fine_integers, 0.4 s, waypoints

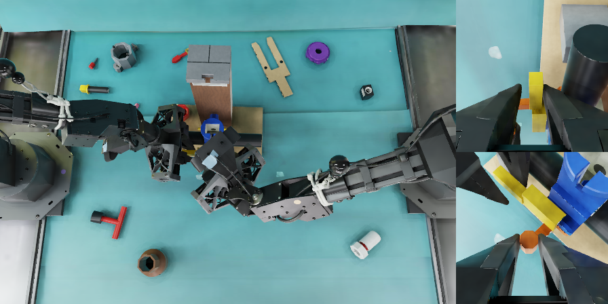R 9 45 70, 50 46 -73, 67 -75 -2, 13. L 37 97 61, -2 -37 -93, 100 -3 -1, 16. Camera -158 -3 784, 26 2 -96, 0 -100 -2
874,4535,7014,-25179,-9499,-9826,1318,3716,9712,6052,20487,19865,-4085,1595

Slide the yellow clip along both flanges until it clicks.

758,4520,6760,-25132,-9573,-9801,0,4188,9926,6034,20499,19880,-4043,1623
